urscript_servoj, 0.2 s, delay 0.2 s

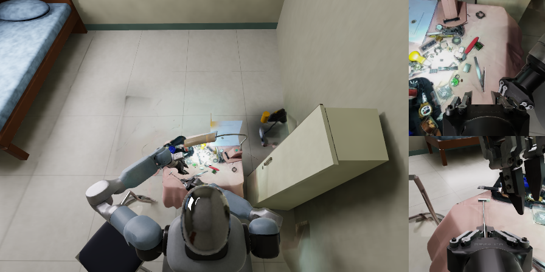R joints -41 70 -32 88 24 -24 1, 423 165 22, 46 68 -57, 83 -56 0, 7. L joints -2 -39 49 -96 -24 40 48, 457 113 113, 8 -40 -92, -99 -14 -2, 40. Camera -83 -2 1435, 52 0 -85, -2 -100 -1
servoj([-0.7182, 1.2220, -0.5553, 1.5415, 0.4206, -0.4169, 0.0246]) # right
rq_move(238) # right
servoj([-0.0347, -0.6853, 0.8601, -1.6715, -0.4147, 0.6940, 0.8296]) # left
rq_move(156) # left

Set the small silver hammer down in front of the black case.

servoj([-0.6875, 1.2336, -0.5936, 1.4877, 0.4419, -0.3779, 0.0344]) # right
rq_move(191) # right
servoj([-0.2816, -0.6196, 1.1873, -1.7787, -0.8791, 0.7251, 0.4228]) # left
rq_move(153) # left
